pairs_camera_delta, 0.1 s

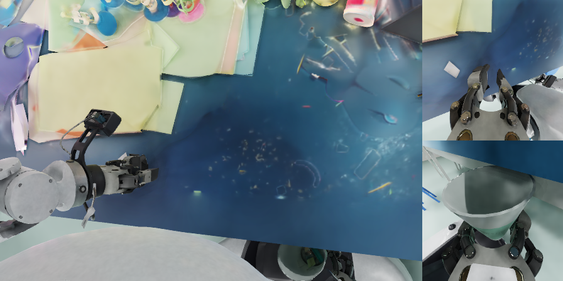R 181 216 947, -55 -66 52, 74 -67 -7, 80. L -116 60 912, 69 -8 72, 72 11 -68, 15. Camera 861, -33 -15 -93

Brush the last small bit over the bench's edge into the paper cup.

R: grip=-2 | L: position x=-29 y=-12 z=+22 rotation rx=-1.9 ry=-1.6 rz=-5.7 grip=+1
